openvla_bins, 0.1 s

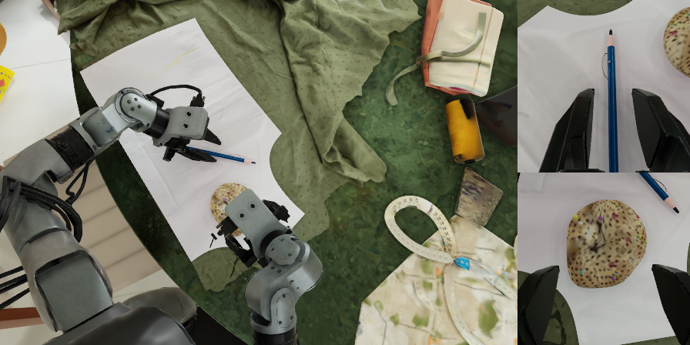R -20 77 763, -42 -27 87, 76 -62 18, 68. L -81 -39 827, 74 37 56, -24 93 -30, 28. Camera 812, 0 -27 -96

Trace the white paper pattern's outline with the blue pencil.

122 131 128 134 133 118 78 122 127 129 125 139 124 87
